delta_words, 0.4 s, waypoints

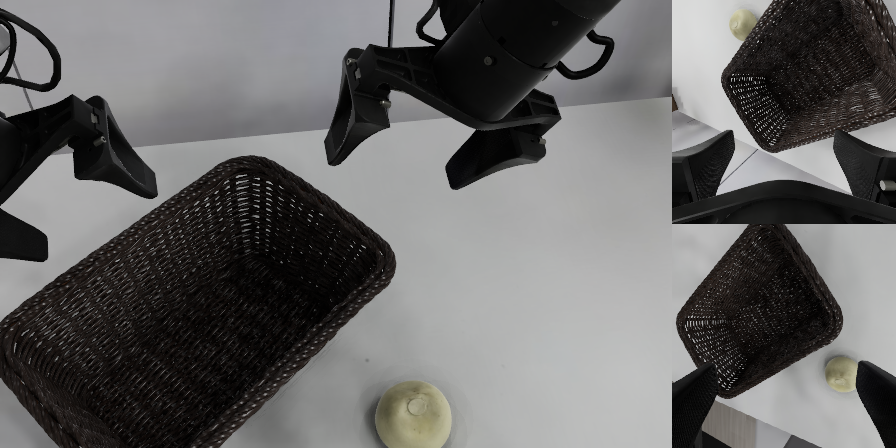R 46 373 384, -47 88 9, 87 45 21, 95. L -174 398 356, 49 84 25, -84 53 -12, 95. Camera 613, 0 76 65, 100 0 0

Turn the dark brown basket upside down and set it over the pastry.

R left 39 down 39 near 54 tipnear 2 cw 18 tipright 2 close 13 L left 16 down 17 away 35 tipnear 1 tipleft 4 close 11
